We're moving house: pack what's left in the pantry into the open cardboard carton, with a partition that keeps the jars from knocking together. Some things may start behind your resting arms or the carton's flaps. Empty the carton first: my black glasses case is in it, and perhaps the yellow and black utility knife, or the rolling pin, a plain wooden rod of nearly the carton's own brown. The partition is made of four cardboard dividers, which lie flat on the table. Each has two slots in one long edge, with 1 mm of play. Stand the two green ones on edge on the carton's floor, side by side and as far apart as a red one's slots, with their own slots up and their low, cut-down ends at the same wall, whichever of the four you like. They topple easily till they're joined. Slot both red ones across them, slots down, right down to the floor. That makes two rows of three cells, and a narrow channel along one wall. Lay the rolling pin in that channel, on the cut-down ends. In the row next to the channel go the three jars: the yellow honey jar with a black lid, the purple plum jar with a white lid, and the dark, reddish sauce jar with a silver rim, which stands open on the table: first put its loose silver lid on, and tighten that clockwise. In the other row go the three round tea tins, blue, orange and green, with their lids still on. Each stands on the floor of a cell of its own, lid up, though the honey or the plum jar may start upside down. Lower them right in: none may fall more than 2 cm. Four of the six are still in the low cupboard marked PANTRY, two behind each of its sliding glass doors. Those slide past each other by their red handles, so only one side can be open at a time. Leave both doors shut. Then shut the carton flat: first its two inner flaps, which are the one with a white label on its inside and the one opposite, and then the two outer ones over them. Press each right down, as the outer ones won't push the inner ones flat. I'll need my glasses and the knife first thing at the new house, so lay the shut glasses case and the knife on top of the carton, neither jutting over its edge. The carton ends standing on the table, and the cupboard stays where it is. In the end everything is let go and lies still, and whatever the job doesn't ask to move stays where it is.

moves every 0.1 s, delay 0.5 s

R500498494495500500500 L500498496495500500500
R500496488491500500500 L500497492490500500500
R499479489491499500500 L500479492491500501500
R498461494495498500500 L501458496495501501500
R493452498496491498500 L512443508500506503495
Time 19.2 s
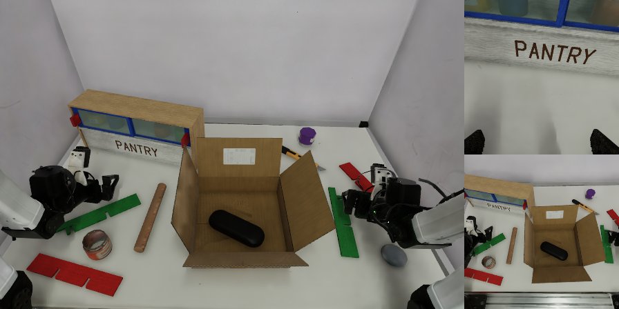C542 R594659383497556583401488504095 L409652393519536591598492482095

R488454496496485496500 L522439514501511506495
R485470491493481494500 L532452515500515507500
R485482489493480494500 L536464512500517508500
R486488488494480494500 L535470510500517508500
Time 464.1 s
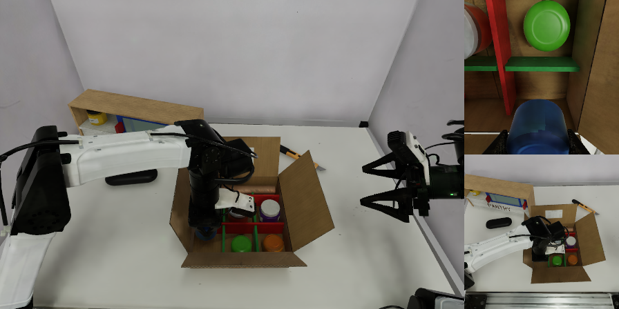C542 R565602342416543532465500406085 L488642344500600501502501400051

L501505501
L504511501
L504517501
L504521502
L504524501
L504525501
L505526502
L504526502
L504521502
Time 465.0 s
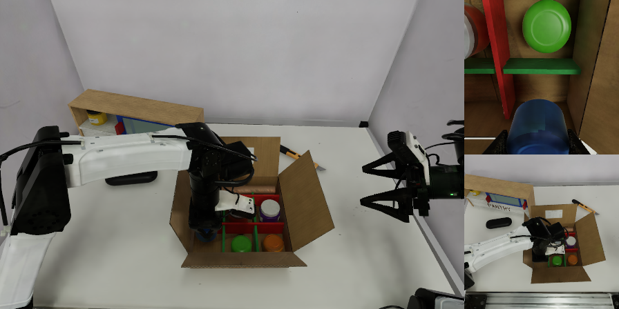C542 R565602342416543532465500406085 L488645344500600501502501400051

L504518501
L504516501
L503516501
L502515500
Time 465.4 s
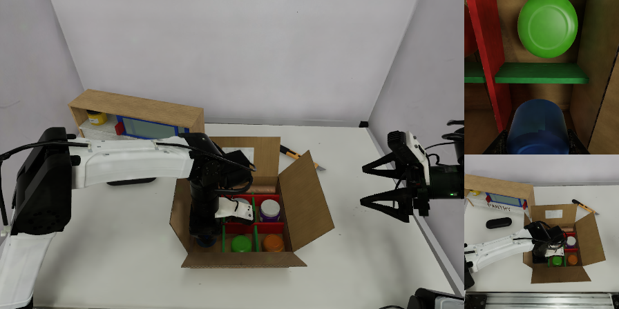C542 R565602342416543532465500406085 L488652344500600501503501400051

L502515500
L501515499
L500516499
L500514499
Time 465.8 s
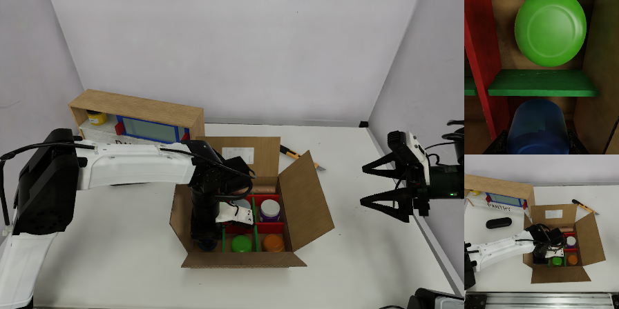C542 R565602342416543532465500406085 L489655344501600501503501400051

L501511499
L502508500
L501507500
L501507499
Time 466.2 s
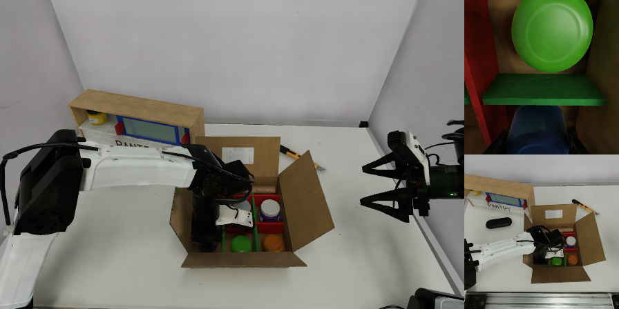C542 R565602342416543532465500406085 L489658344501600501503501400051

L500507499
L500506499
L500503499
hold
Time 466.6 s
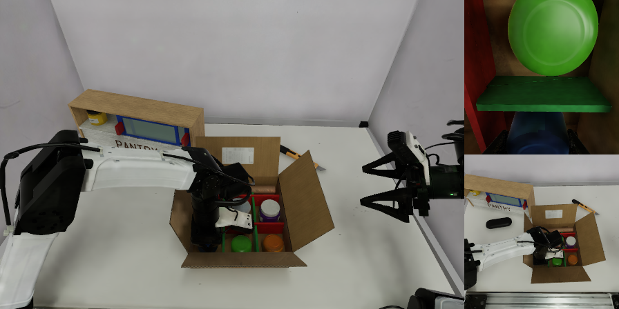C542 R565602342416543532465500406085 L489659344501600502503502400051

hold
hold
L500499501501500501514
L500499501501500501508
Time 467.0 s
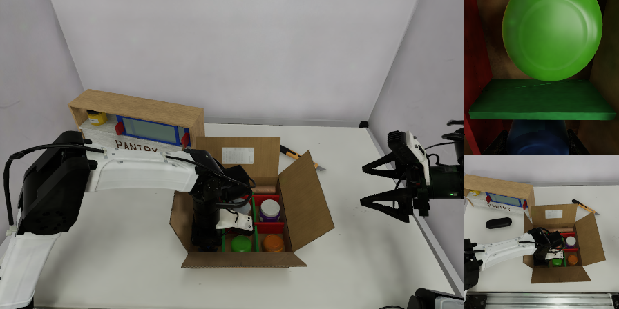C542 R565602342416543532465500406085 L489661344500600501502501400051

L501499501501500500507
L501499502
L501499502
L501499502
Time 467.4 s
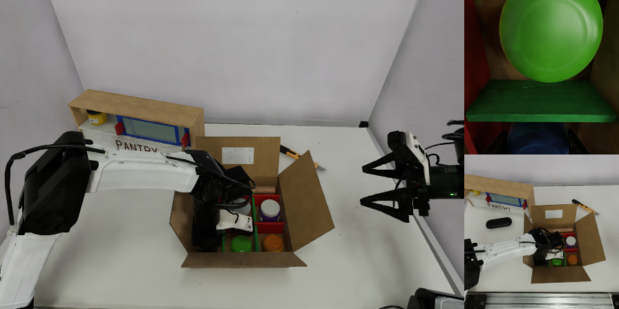C542 R565602342416543532465500406085 L489661344500600501503501400052

L501499502
L498490500499500501500
L495481498498500502500
L495471498
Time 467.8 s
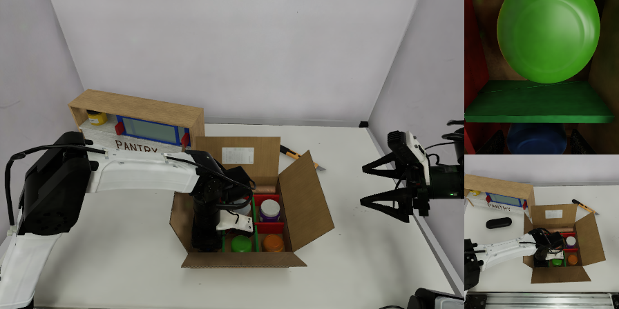C542 R565602342416543532465500406085 L489661343500600501502501400059

L495464498
L498460501500500499500
L501456504502499497500
L507454512505497491509
L510452519507495487509
L511450526509493483507
L512446533511491480500
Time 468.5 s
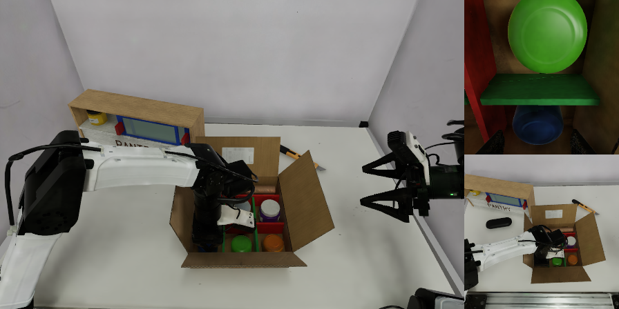C542 R565602342416543532465500406085 L489655344499600500502500400059

L512442540513489477500
L514439545515488476500
L511437549516486474500
L509435552517485474500
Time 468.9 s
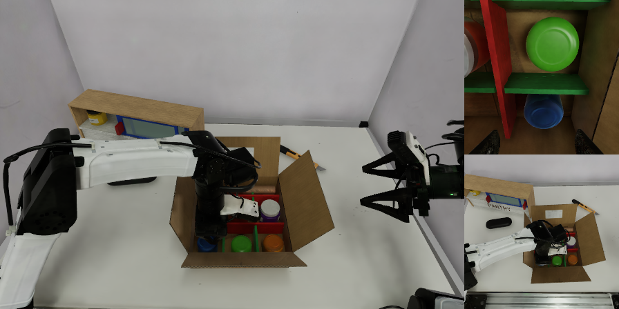C542 R565602342416543532465500406085 L492648346504600503504503400068

L501435554517483474500
L496436555517482475500
L489439555517481476500
L482444554516480477500
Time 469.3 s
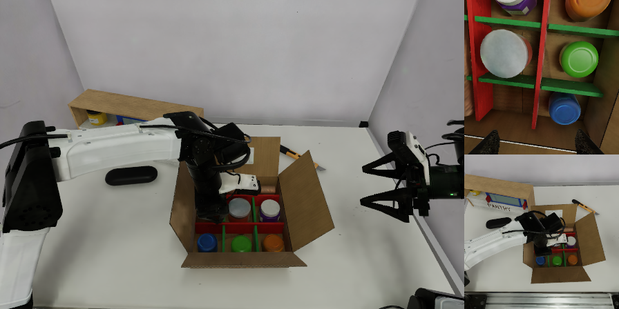C542 R565602342416543532465500406085 L495637356520597514516511402068

L477451550514480480500
L476454547513480481500
L479458539512483483500
L476461537512484484500
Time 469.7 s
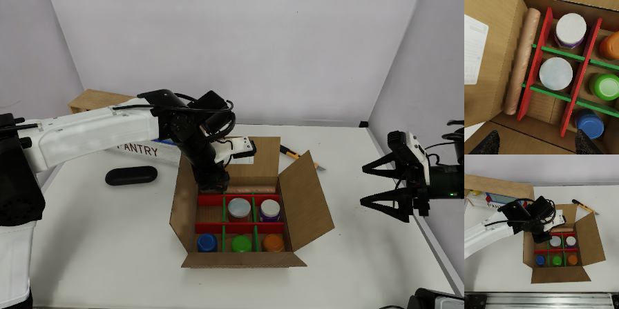C542 R565602342416543532465500406085 L495625369534590528532517407068

L473461536512484484500
L473462534512484485500
L468463535512483485500
L465465535512483485500
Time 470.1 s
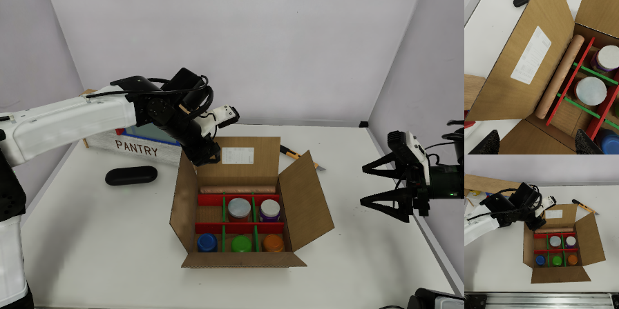C542 R565602342416543532465500406085 L488615384540580544553519417068

L465468532511483486500
L461473532511483487500
L459477530510483488500
L457482528509483488500
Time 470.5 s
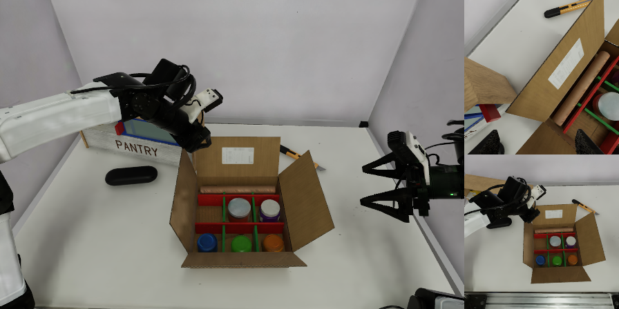C542 R565602342416543532465500406085 L481611392541574554566518427068

L456488525508483490500
L457493522507484491500
L458498519506485492500
L470492515507489493500
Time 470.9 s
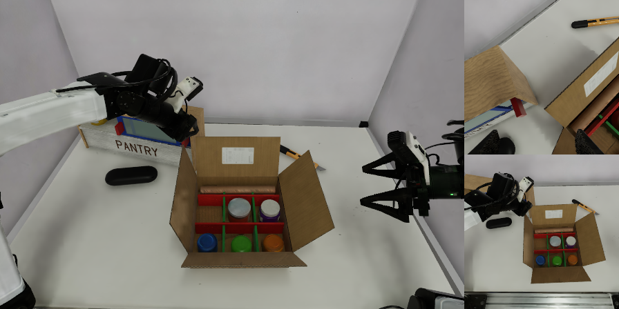C542 R565602342416543532465500406085 L472610399538569562576515437068

L470494513506490493500
L470497511506490494500
L465504511505489494500
L472499509505491495500
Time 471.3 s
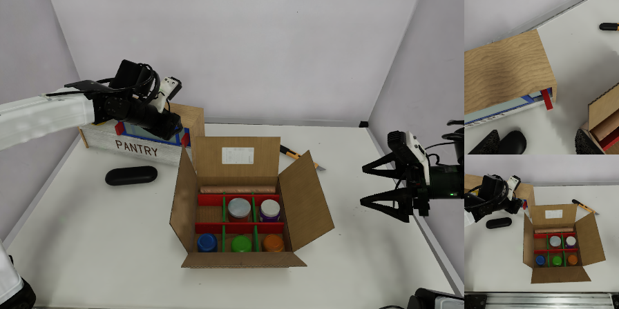C542 R565602342416543532465500406085 L459615406530568567586510451068

L473499509506492494500
L474500509506492494500
L468508509505491494500
L464511510505490494500
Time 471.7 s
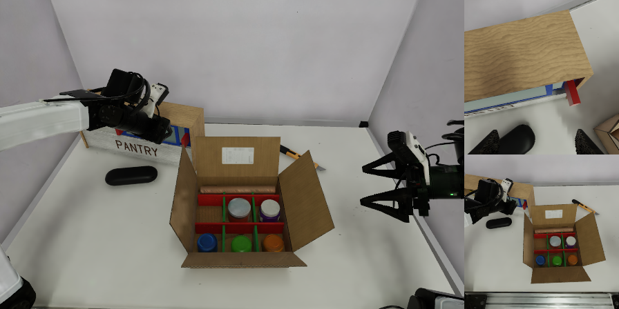C542 R565602342416543532465500406085 L452621408526569567590508458068

L464511511506491493500
L467510511507492493500
L466507513510492493500
L465506515512492492500
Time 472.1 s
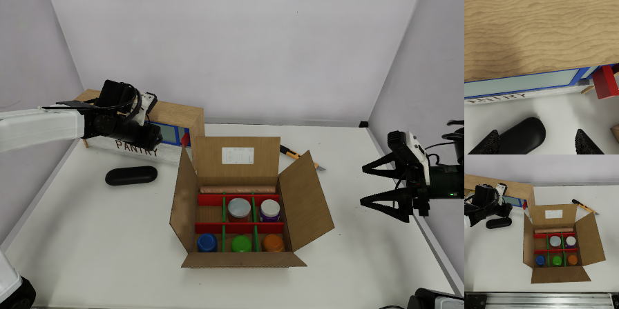C542 R565602342416543532465500406085 L442630409520571567594505466068

L465504517514492492500
L462500520517492493500
L461496523520492493500
L461495523521493494500
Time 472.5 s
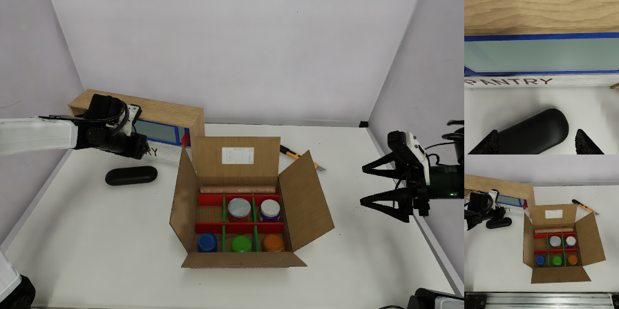C542 R565602342416543532465500406085 L432638409515572567597503475068

L458493522522493495500
L457489521524494497500
L463485519523496498500
L463478520525497499500
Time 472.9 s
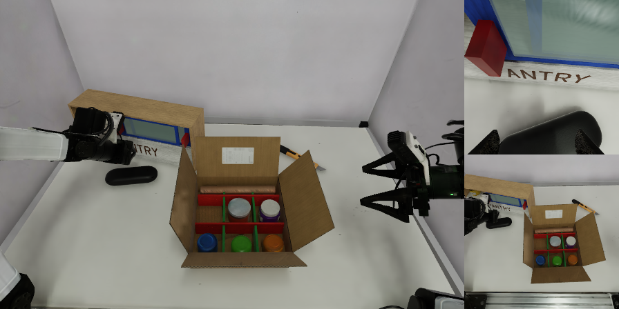C542 R565602342416543532465500406085 L420644411511567573599500485068

L462473520527497501500
L464469520527498502500
L467468520526498503500
L480470515521500503500
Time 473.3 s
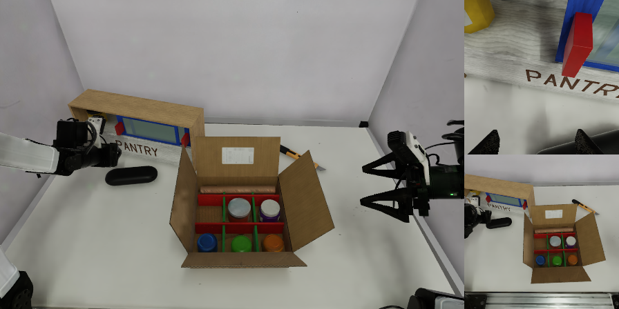C542 R565602342416543532465500406085 L405648416505555583600497496068

L488472517517501503500
L491476518514502503500
L490479520511501503500
L490479518510501504500
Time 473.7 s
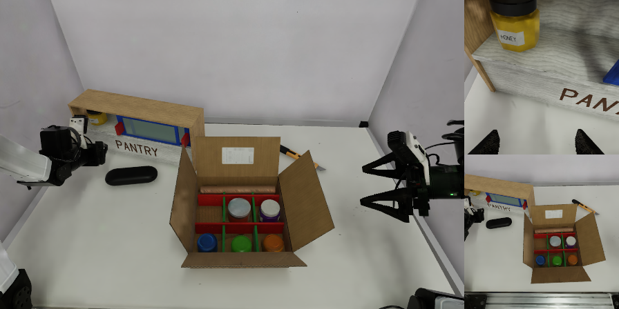C542 R565602342416543532465500406085 L394646421500540591600496501068

L492476518510501504500
L494477517509501503500
L494479517508501503500
L495481517508501503500
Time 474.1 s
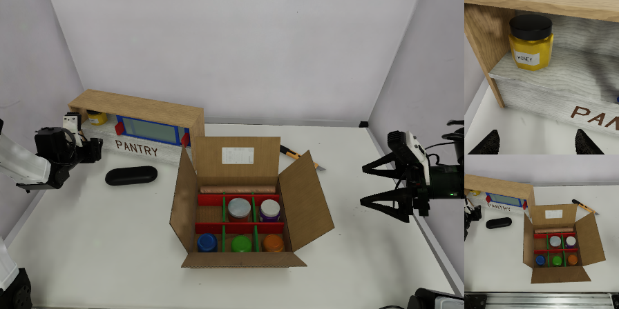C542 R565602342416543532465500406085 L391645424500534594600496501068

L495482516507501503500
L495484515506501503500
L495485513506501503500
L496485510505501503500
